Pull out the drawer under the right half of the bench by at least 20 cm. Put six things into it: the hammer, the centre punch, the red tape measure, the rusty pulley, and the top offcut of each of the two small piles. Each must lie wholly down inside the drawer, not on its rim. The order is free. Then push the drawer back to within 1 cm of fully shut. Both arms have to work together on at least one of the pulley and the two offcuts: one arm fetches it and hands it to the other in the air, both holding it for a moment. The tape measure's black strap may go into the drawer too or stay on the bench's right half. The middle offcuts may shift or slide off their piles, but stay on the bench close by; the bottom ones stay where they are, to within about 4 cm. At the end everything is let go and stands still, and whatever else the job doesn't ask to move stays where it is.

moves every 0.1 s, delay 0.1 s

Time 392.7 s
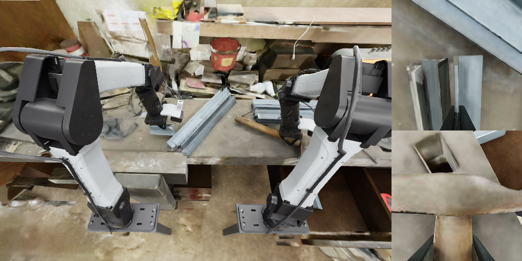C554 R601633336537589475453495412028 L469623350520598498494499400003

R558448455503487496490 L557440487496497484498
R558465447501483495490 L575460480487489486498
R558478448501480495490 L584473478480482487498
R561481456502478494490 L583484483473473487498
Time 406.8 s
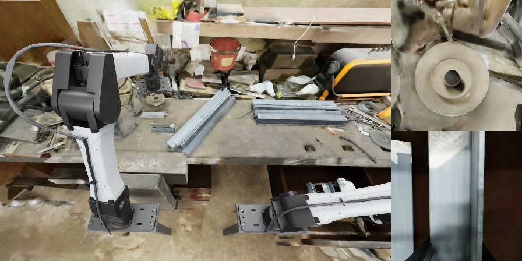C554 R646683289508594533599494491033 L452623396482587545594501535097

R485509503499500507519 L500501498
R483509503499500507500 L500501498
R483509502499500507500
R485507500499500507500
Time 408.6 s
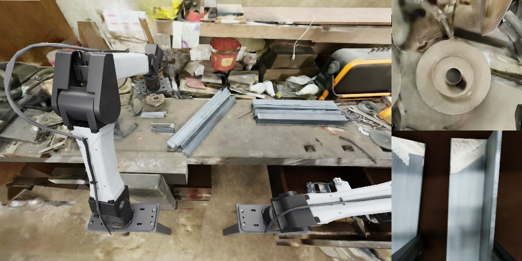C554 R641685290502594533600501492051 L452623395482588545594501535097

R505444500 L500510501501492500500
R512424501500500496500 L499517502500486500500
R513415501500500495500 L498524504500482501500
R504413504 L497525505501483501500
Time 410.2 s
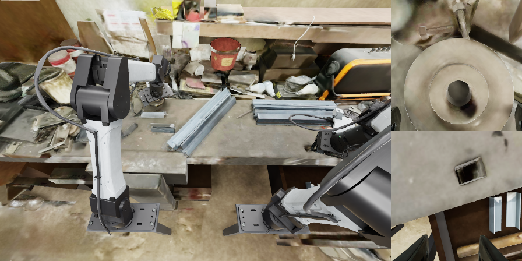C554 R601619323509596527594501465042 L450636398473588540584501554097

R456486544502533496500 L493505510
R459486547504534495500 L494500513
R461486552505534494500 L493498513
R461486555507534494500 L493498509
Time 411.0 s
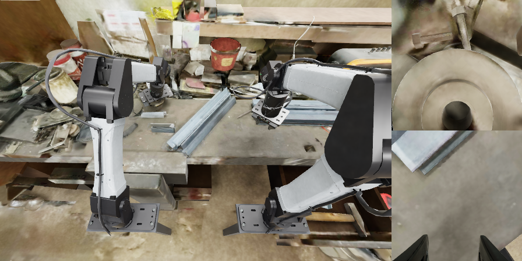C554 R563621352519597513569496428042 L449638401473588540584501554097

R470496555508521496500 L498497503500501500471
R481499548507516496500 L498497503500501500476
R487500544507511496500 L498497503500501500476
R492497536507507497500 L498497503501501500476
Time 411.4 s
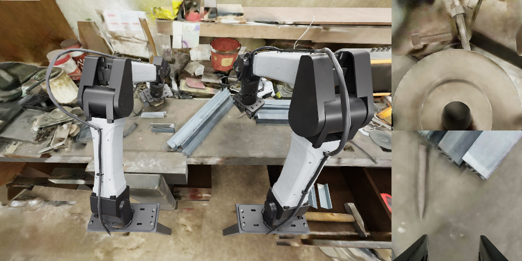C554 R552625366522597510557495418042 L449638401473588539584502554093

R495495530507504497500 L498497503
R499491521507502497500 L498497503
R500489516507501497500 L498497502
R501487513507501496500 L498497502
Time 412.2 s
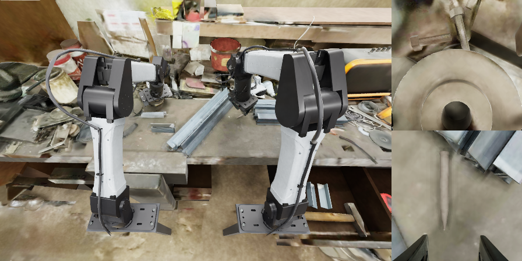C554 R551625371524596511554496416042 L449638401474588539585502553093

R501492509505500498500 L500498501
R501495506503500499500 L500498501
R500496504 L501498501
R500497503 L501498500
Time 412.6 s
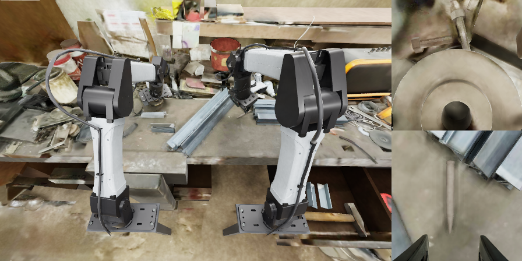C554 R551624373526596514554497416042 L448638401474588540585502553093

R500498501 L501498500
L500498500
L501498500
L501498500
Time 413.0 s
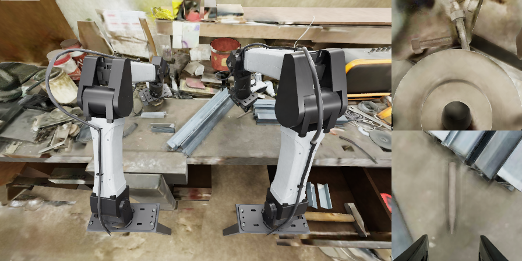C554 R551624373526596514554498416042 L448638401474588540585501553093

L501498500
R502506502 L506493503
R504513504 L512489505
R508525507 L518477511501504501490
R512537507500499500500 L521467517501508501490
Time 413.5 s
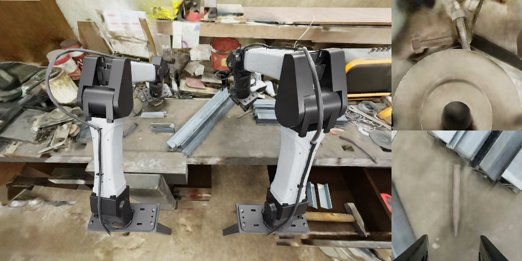C554 R551624375525595517554501416042 L449638401473588538585502553093

R514544506 L527449518504518501490
R515545505497499500500 L530434517506526501490
R512536505 L529428505507532500490
R508528504 L527417495508535499490
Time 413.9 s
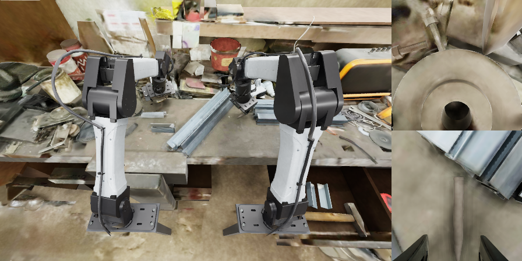C554 R555634378526595517554501416042 L454634403479590539593506537093

R505521500 L525412491510534497490
R503518498497499500500 L523416488511531497490
R502517495496499500500 L520432491510526496490
R503517493495499500500 L518450491507522497490
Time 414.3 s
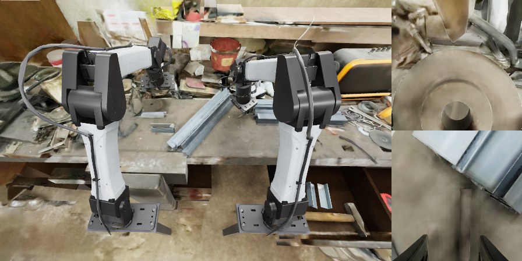C554 R555635380526595520554503416042 L459616398492588546599504510093

R503516493495499500486 L516464495505515497490
R503516492495499500486 L513470499506510497490
R502514493495499500493 L511469503507507496490
R501509495497500501500 L510466506509505496490
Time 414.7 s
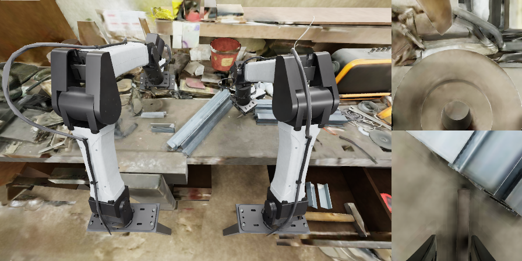C554 R556638378526595517555500416029 L460617395495590543600505501093

R500503498 L511463508510505495490
L510463508510504495490
R500501499499500501489 L509465508510503495490
R500501499500500501489 L507470508509502497490
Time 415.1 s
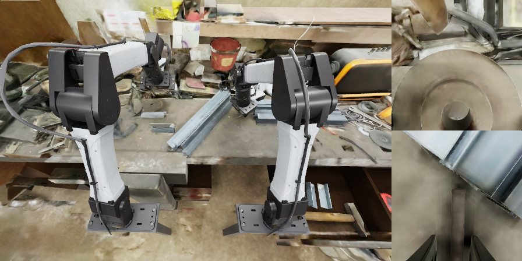C554 R556639378526595516555499416024 L461613395499589546600502498093

R499501499499500501494 L505480508506501498490
R499501498 L504491508504501499490
R499501498 L502498507
L501501506
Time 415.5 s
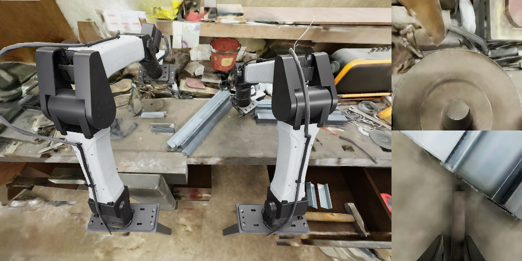C554 R556639378526595516555500416018 L462607396501587550600501497093

R499501499500500501481 L501502504
R499501499500500501481 L500502504
R500500499500500500491 L501503503
R500500498499500500491 L500504502
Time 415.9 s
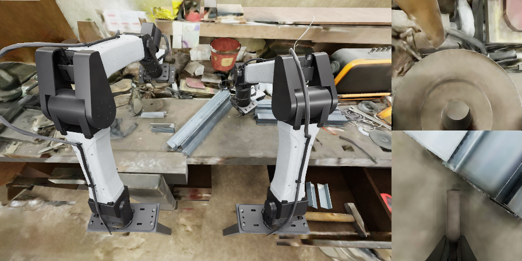C554 R556639378525595517555500416010 L462606397501586551600501497093

R500500498499500500491 L500505501
L499505501
L500505500
L500505500
L500506500
L499505500
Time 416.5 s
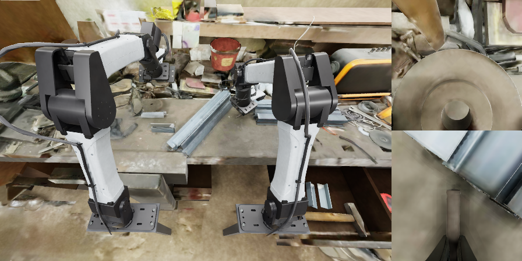C554 R556639378525595517555500416010 L462607397501586551600500497093

L499504500
hold
hold
hold
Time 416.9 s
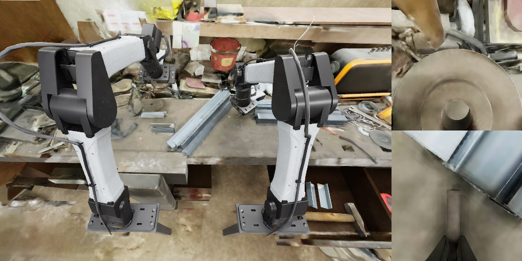C554 R556639378525595517555500416010 L462608397501586551600501497093

hold
R497493497 L507498496
R494485495 L514496492
R496470487 L526493484500501499490
R499456481 L537490476500502499490
R508440472 L549489466501508495490
R516428467507499499491 L554488457502513492490
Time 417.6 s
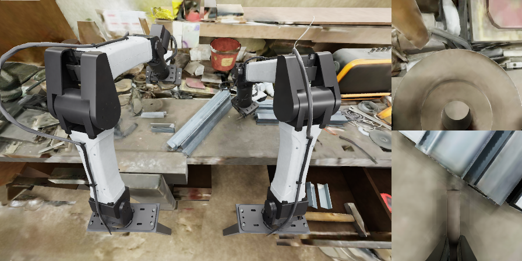C554 R556634371525596510555495417010 L474608394504586551600500492093

R532438460507495499491 L557488452503520487490
R547455457507491499491 L561486455506526483490
R558476457505487499491 L564486459508531480490
R560487462505484498491 L566487461508534479490
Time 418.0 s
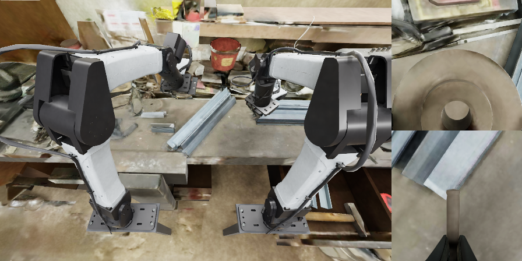C554 R570620353523597510557495418010 L491608380525584548595489470093

R557489470508480498491 L569487462508537478490
R557487475510478498491 L570486461509538477490
R558486476512477497491 L570485459509540476490
R560486477512476496491 L570482456509541475490
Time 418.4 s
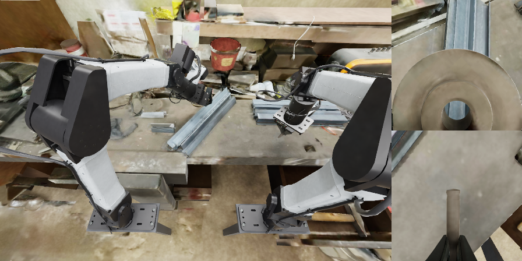C554 R590622336517598511566496425010 L510611370552576538577477441093

R561488477511474495491 L571480455509542474490
R562488477510473494491 L572482454508542473490
R563488476510473493491 L572489451506543473490
R563488474509473493491 L571498448504544475490
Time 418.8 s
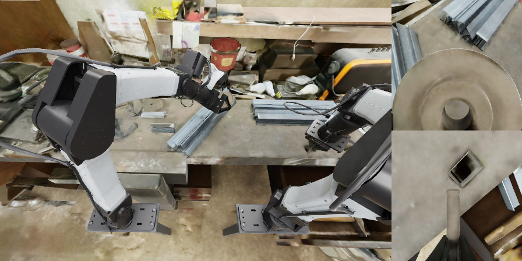C554 R609622321513598516576501435010 L531606361577560522546472416093

R565490473508472492491 L568500446503544476490
R568490474508472492491 L567493447503543476490
R569490473507472492491 L563481451504540475490
R569491471507473492491 L557473455505538474490
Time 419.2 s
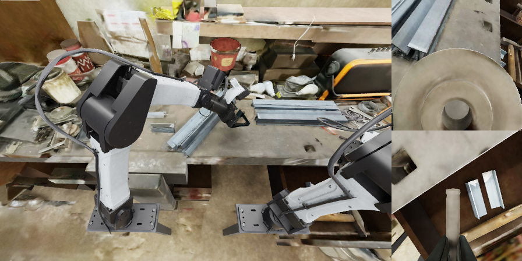C554 R629624306508597521585505448010 L551614349587550494511468406093

R566503473506474492491 L546473458504534476490
R562515474505476492491 L536477461502530479490
R550535484504480493491 L520484468499523485490
R542548493504484492491 L507487474497517489490
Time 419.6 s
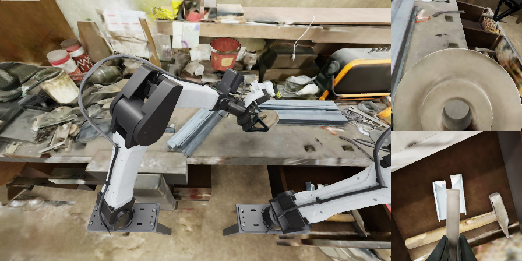C554 R647632295503597525593507464010 L565610343590537477486476404093

R535558503504489491491 L499488479496513492490
R534562508504493489491 L498487482496511493490
R530565510504495489491 L498488483496511493490
R529566509503497489491 L498488483496511493490
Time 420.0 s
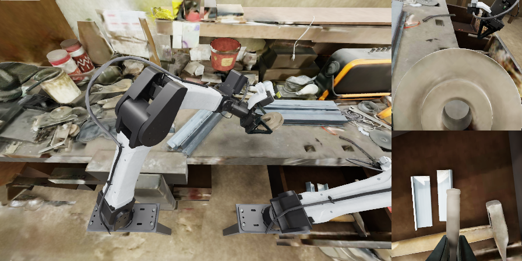C554 R650655293499597526595509471010 L566610341590536474482476405093

R528559509503498488491 L497489484496510494490
R527551508503499488491 L497491486496508495490
R525539508503499488491 L497493489497507496490
R524532508503499489491 L498495491497505498490
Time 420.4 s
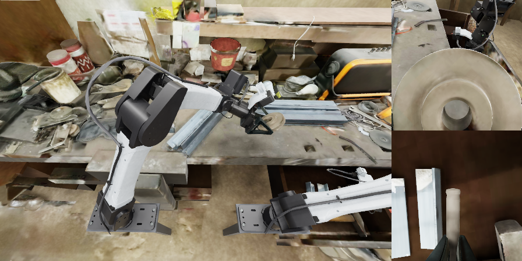C554 R652677293500597526596508472010 L566608339589531468475476406093

R523523508503499490491 L498498494497503499490
R521517508503499491491 L498500496
R521507508503499491491 L499501498
R522499508503499491491 L499501499
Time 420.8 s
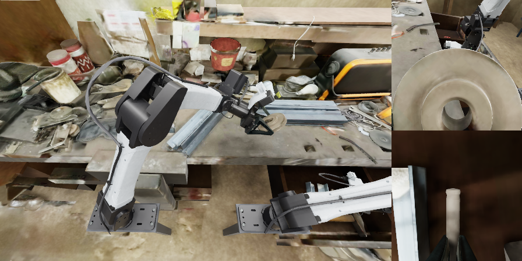C554 R651684293501596526596507472010 L566607337589529465472475407093

R522495508503499491521 L499502500
R520494507503499492521 L499502500
R518494507503499493516 L499502500
R517495507502499493500 L499502500
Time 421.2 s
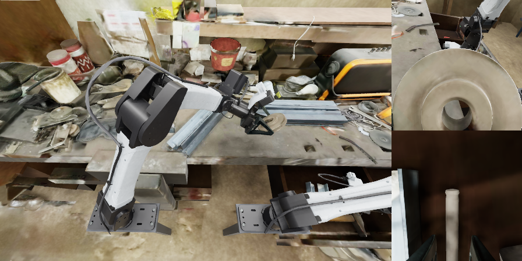C554 R653684294503596527596505472029 L566607337589529465472475407093

R515495506502499494500 L499502500
R511496505501499496500 L499502500
R506497504 L499502500
R502498503 L499502500
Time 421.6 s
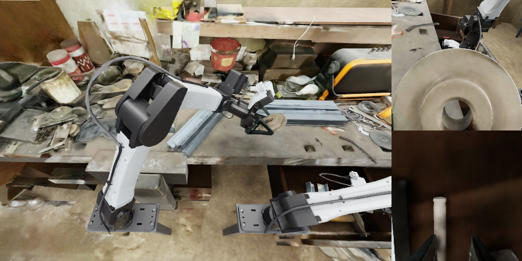C554 R657683295507596529596501472029 L566607337589529465472474407093

hold
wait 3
R500489499
R500478499
R501459500
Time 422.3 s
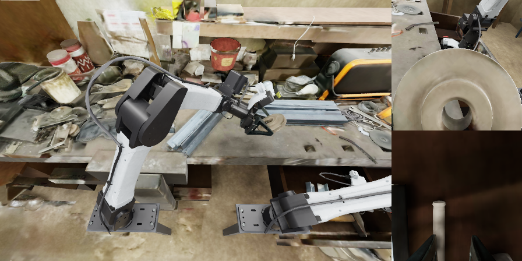C554 R656682295507596529596501473029 L566607337589529465472474408093

R502440500
R501423500
R496417499
R480419501501501505500
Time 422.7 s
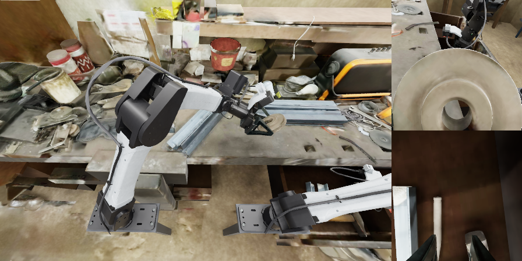C554 R659662296511595529596497473029 L566607337589529465472474408093

R469422503501502508500
R449431507503503512510
R436439511504505515510
R423448513505507518512
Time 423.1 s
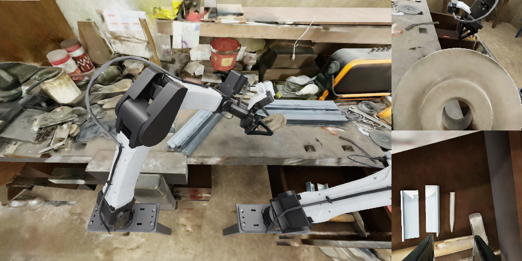C554 R651638298509594532596500473038 L566607337589529465472474408093

R417455513506508520507
R416457513506509520510
R418456513506509520507
R419455513506509519510
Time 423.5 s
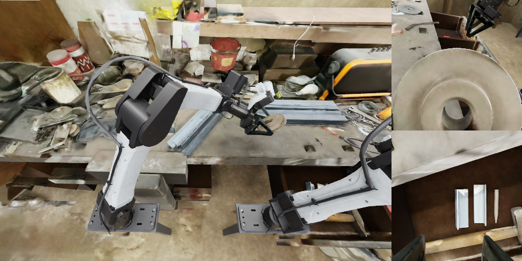C554 R629623303497593537594515469051 L566607337589530465473474407093

R419455513506509520507
R417456512506510521510
R417457512506510522507
R417458515506510524509
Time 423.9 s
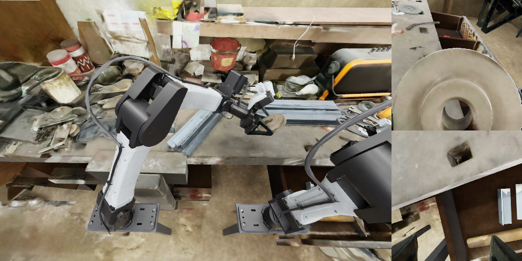C554 R604606309487588545589531466065 L566607337589530465473474407093

R418458518507511526506
R422463528510513531505
R428467536512515536500
R440486542511514533500
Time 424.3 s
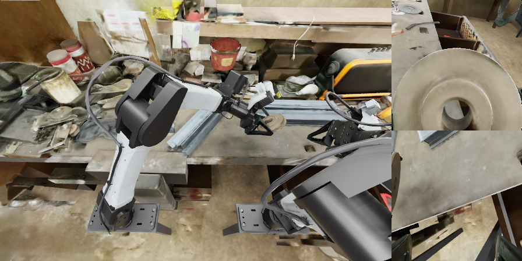C554 R584595317473579555580550466071 L566608337589530465473474407093

R452502544508513528500
R469515542505511518500
R484518540504510510500
R496515534504510504500
